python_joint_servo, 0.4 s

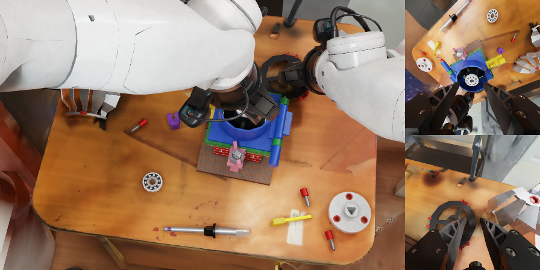R joints -25 -70 -24 -41 110 18 -12, 589 -183 28, 50 9 -86, 16 -99 -1, 31. L joints -10 -84 44 -77 47 -36 -14, 464 -49 178, 17 -19 -97, 68 73 -2, 50. Camera 95 19 924, 39 -1 -92, -2 -100 0
right.servo_j([-0.438, -1.218, -0.412, -0.722, 1.921, 0.317, -0.203])
right.gripper.move(0.031)
left.servo_j([-0.177, -1.473, 0.759, -1.341, 0.825, -0.624, -0.252])
left.gripper.move(0.050)

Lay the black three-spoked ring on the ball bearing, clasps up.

right.servo_j([-0.463, -1.265, -0.418, -0.628, 1.912, 0.324, -0.162])
